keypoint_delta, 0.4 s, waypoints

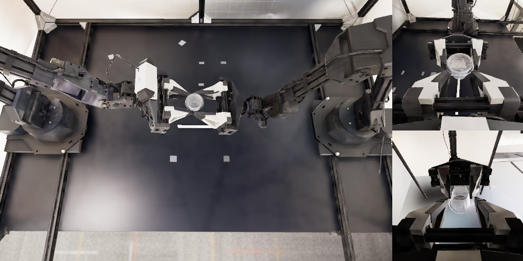R 1 576 262, -91 -40 -6, 7 -1 -100, 48. L -14 583 264, 93 37 6, 6 0 -100, 32. Camera 766, 0 95 31, 100 0 0

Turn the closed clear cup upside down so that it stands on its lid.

R500497501500502490500498513 L500499500500497509500500489
